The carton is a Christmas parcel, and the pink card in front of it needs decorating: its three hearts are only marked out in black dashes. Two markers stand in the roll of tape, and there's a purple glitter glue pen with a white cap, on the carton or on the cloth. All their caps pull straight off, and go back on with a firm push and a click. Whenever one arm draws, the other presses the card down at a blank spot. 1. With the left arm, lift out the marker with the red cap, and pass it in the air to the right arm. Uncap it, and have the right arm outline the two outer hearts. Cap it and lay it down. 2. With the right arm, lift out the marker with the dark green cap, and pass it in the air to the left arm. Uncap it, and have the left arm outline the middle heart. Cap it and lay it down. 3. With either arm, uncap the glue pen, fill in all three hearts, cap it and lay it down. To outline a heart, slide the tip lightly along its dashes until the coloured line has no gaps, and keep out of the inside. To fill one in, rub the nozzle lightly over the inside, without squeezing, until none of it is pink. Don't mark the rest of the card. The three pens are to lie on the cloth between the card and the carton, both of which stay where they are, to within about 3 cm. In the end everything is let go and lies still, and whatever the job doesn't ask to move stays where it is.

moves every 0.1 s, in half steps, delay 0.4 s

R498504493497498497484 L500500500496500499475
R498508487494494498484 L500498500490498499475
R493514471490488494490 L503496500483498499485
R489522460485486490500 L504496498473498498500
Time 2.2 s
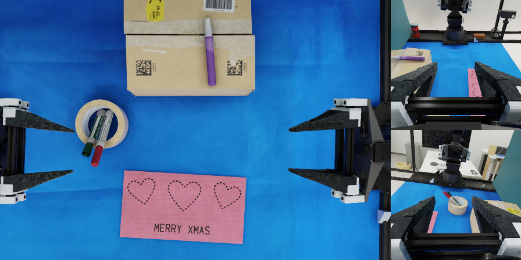C588 R538640247400493498499487599056 L457645246600505499499497400055

R489530441479480485500 L505494497464496499500
R490534431473476482500 L507494498459496499500
R492534425473474480500 L508494496457496498500
R495536422473474480500 L510492501456494497500
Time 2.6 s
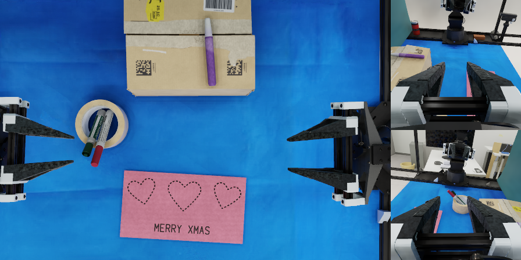C588 R538642244400495494495491599040 L457645247600504500501490400031

R497520448483484486500 L507490498471496497500
R500518448483484486500 L507492498470496498500
R501520440480482483500 L508494499467494499500
R500512450485486487500 L508492499474496499500
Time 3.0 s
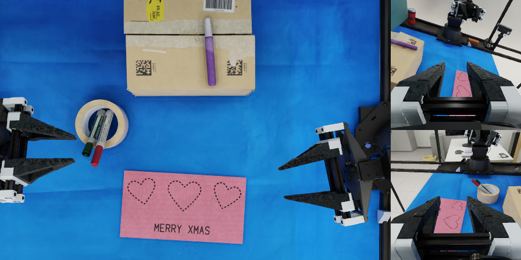C588 R537649232402505480481508598040 L458646247600505503505466406031

R504512446485484487500 L507492498472494500500
R507518438480484483500 L506496500467492499500
R504512449485486487500 L507496495474496499500
R509514442484486484500 L507498498473496501500
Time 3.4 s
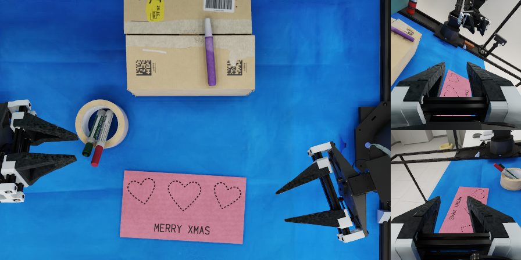C588 R538655223406513469472521594040 L458647248600506506508448415031

R513518438483484480500 L507500501467492501500
R512512445487486484500 L506500500473494501500
R516514443487486484500 L505502497475494502500
R520518439486486480500 L504504498472492502500
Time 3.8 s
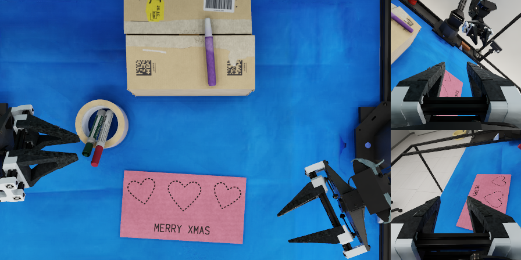C588 R540660214411520460467532589040 L459648248599508509512434426031

R518514445486486483500 L505502497475494502500
R524512444487486481500 L504504495475494502500
R528518442488486480500 L504506495471492504500
R526514444489486483500 L504504495475494502500
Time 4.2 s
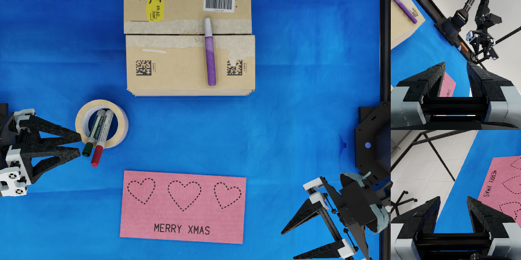C588 R543666204417527451465544583040 L459650249598512513518422440031

R514502465494492492500 L504510493471492504500
R500490484 L502516494465490507500
R494484492 L501522490461488509500
R492486494 L498524490460488511500
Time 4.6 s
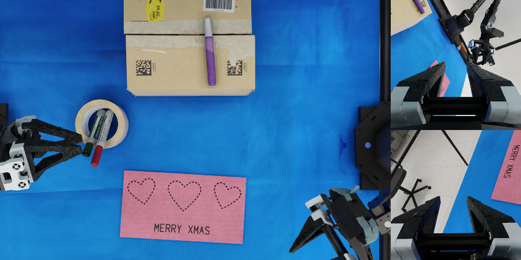C588 R549671195426535442466555577040 L459653249597518515523413455031

R494484495 L498526487460488511500
R494486495 L496528486460486511500
R495488496 L493530484461486512500
R497490497 L491532482462486515500
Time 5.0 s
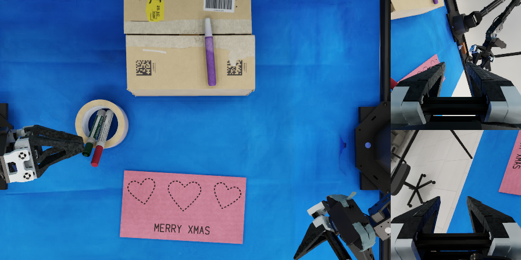C588 R550673193429537440467557575040 L458657249595526518530407477031

R498494499 L488534480462486515500
R498496499 L487534478462486517500
L485534474462486517500
L483534470463486519500
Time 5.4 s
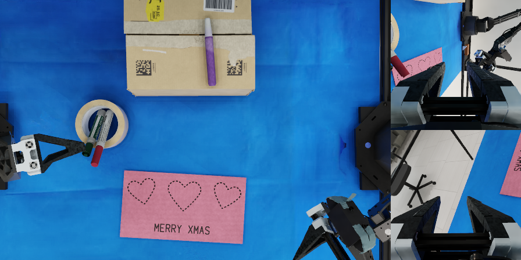C588 R550672192428536440466557575040 L456664248590538520538408504031

L480536468466486519500
L479536466466486519500
L489538470470488517500
L498534475477490512500
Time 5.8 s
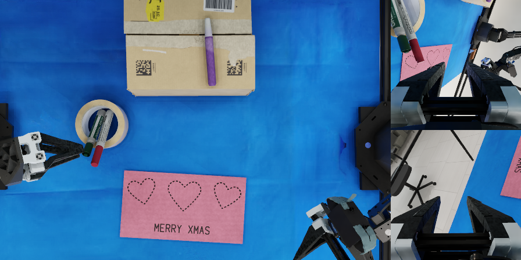C588 R549671192428535440465557575040 L453671245583552519546416530031

L503524481485496508500
L509518486492500504500
L513514490
L512514495
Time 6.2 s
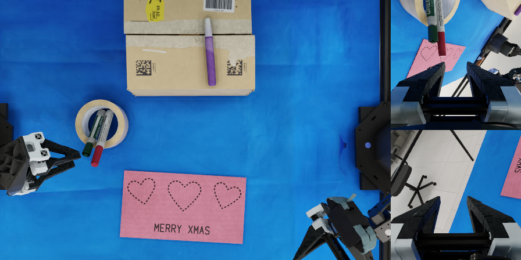C588 R549671192428535440465557575040 L449679241575564515550429550031

L510514498499502502500
L508516499
L508518499
L507518498
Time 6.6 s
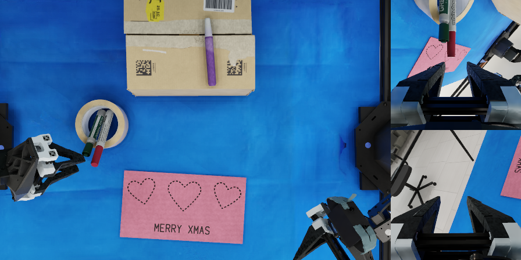C588 R549671192428535440465557575040 L450682239573567513551434555031

L504512498
L501506498
hold
hold
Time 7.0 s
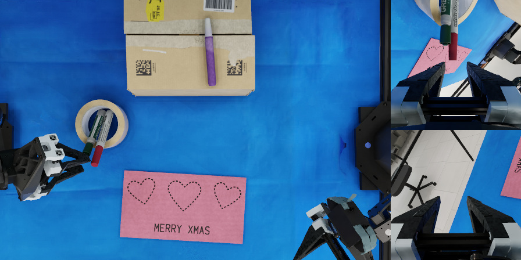C588 R549671192428535440465557575040 L452685239573568513551435556031

hold
hold
hold
hold
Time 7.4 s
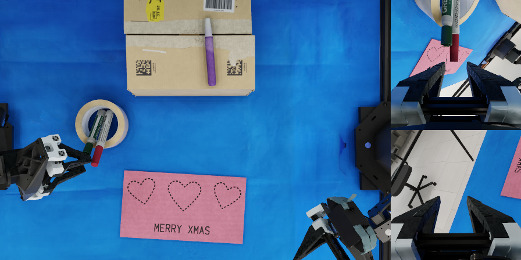C588 R549671192428535440465557575040 L452686239573568512551435556031

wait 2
L502502501
L503506503502498501500
L510510503503496503500
L514514502504496501500
L520514501
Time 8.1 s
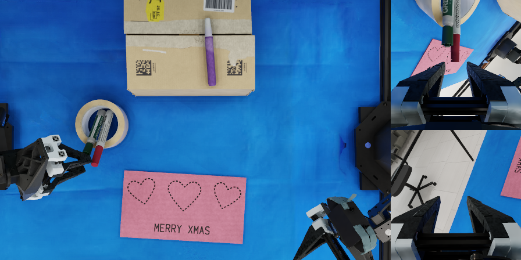C588 R549671192428535440465557575040 L452686239573568512552435555031

L523508501
L523506501504500498500
L517500499
L518498497
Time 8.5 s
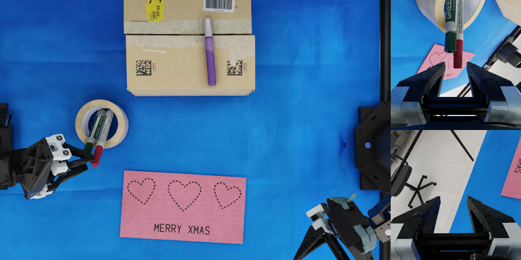C588 R549671192428535440465557575040 L453689240571569515552435555031

L518498497
L520502498
L518502500
L514496499
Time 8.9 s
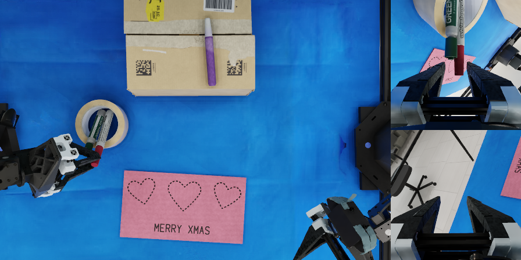C588 R549671192428535440465557575040 L455692240570569516552434554031

L511492499
L510490498
L510490498
L508490496
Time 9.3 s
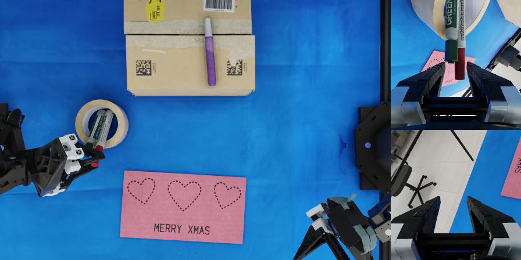C588 R549671192428535440465557575040 L457694241570569516552434554031

L508490496
L507494498
L504494498
hold
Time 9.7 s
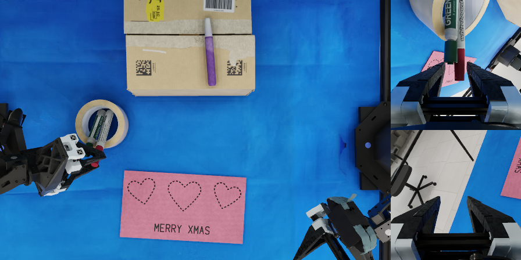C588 R549671192428535440465557575040 L457693241570569516552434554031

hold
hold
L500498500500502500470
L500500500500502500470
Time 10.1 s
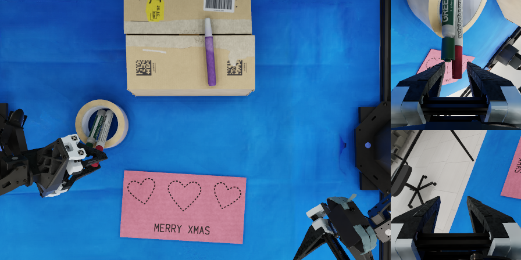C588 R549671192428535440465557575040 L458693240571569516552434554031

L500500500498500499483
L499502502500500500490
L499502502500500500490
L499502502500500500490
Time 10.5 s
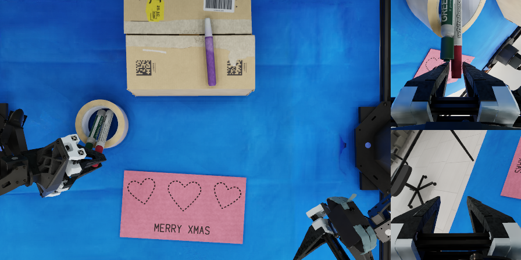C588 R549671192428535440465557575040 L458692240571568516552434554015

L500496500
L498492499
L500480494500498500490
L502466488
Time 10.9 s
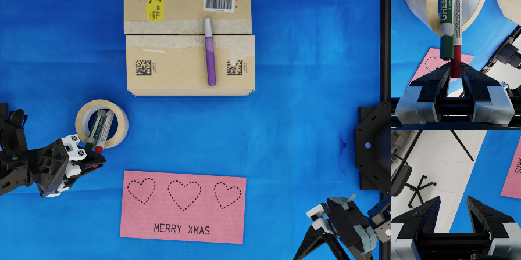C588 R549671192428535440465557575040 L458692240572568516552433554011

L504446480
L502432473500498500490
L506426474504502498490
L508428475507504498490
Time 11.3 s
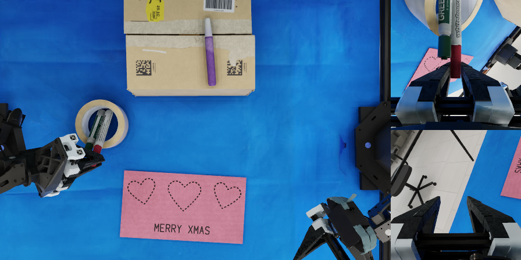C588 R549671192428535440465557575040 L458690240571568517551433554011

L519436490515508494490
L528444500523514491490
L538456511533518489490
L544460516539520488490
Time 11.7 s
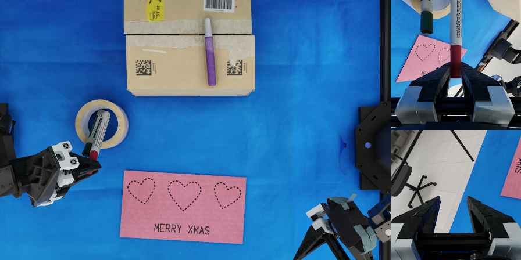C588 R549671192428535440465557575040 L459679238572567519551431551011

L546468520543518489490
L547472519543520489490
R499500502 L545474515545520490490
R497500503498502499500 L547476513545522493490
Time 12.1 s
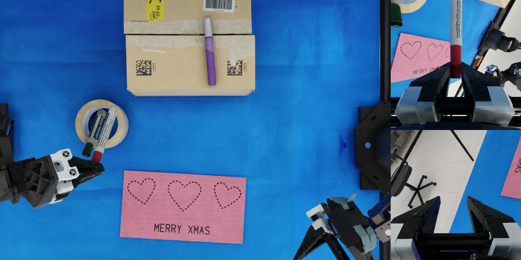C588 R549671192428535440465557575040 L463671238576561522551422536011

R490500512494508495500 L545480509545522496490
R482502521489514491500 L543482508545522496490
R470502532485524487500 L543486505545522496490
R462500542482530485500 L543488502544524498490
